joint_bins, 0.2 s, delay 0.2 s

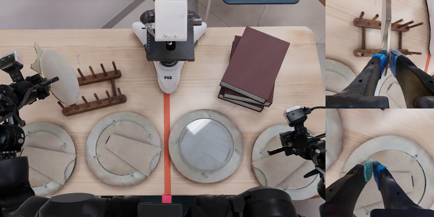R joints -27 56 14 88 50 24 -41, 235 -334 118, 45 14 -88, 30 -95 0, 0. L joints -19 -49 -4 80 -65 7 69, 368 321 219, 59 -17 -79, 20 -91 35, 3. Camera 7 3 998, 34 1 -94, -2 -100 -1

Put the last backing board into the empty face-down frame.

128 128 128 128 128 128 128 0 127 127 128 128 128 128 128 0
